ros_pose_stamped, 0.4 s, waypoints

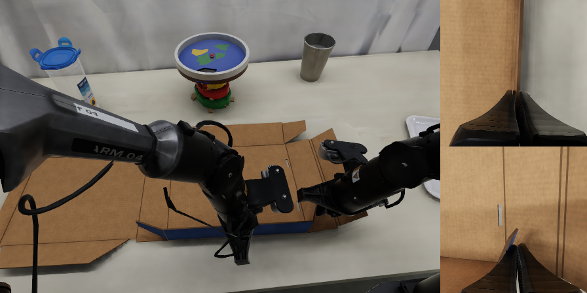R 178 -174 50, 19 22 -96, -4 -97 -24, 0. L 153 -22 58, 3 -26 -97, -100 3 -4, 2. Camera -49 37 548, 63 -4 -78, -9 -100 -2
right_pose: {position: {x: 0.1779, y: -0.1740, z: 0.0499}, orientation: {x: -0.989, y: 0.031, z: -0.091, w: 0.116}}
right_gripper: {position: 0.0000}
left_pose: {position: {x: 0.1531, y: -0.0218, z: 0.0581}, orientation: {x: 0.687, y: -0.715, z: 0.103, w: 0.080}}
left_gripper: {position: 0.0024}

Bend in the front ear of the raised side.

right_pose: {position: {x: 0.1928, y: -0.1921, z: 0.0867}, orientation: {x: -0.987, y: 0.054, z: -0.095, w: 0.119}}
left_pose: {position: {x: 0.1492, y: -0.0159, z: 0.0522}, orientation: {x: 0.689, y: -0.715, z: 0.087, w: 0.078}}
left_gripper: {position: 0.0000}
